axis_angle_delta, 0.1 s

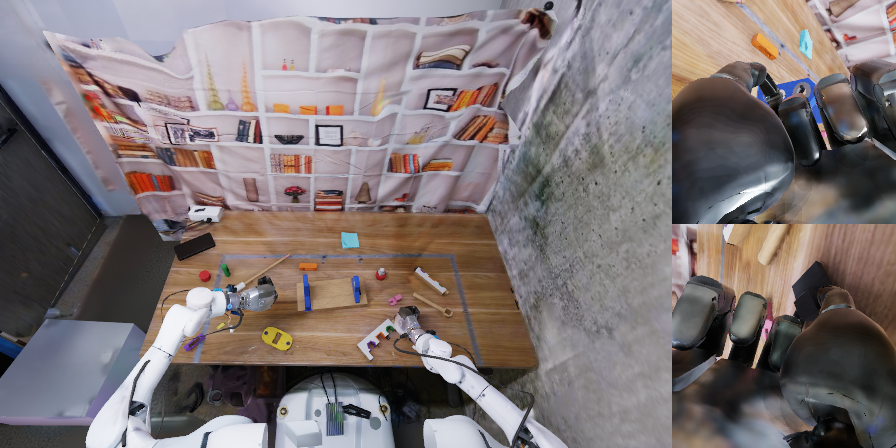R 460 -292 19, 35 -36 -87, -72 -69 -1, 20, tips 44 -151 237, 45 -180 235, 36 -146 143, 59 -145 137, 72 -151 119. L 519 256 186, 83 4 -55, 4 -100 0, 0, tips -34 172 214, -38 179 217, -21 159 126, 2 160 127, 18 171 111. Camera -65 37 1289, 62 -3 -78, -2 -100 2

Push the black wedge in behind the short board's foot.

right position: 0.2 0.1 2.5; rotation: 0.94 0.03 -0.34 0.3; gripper: 0.0; middle: 0.0 0.0 0.0
left position: 0.0 0.0 0.0; thumb: 0.0 0.0 0.0; index: 0.0 0.0 0.0
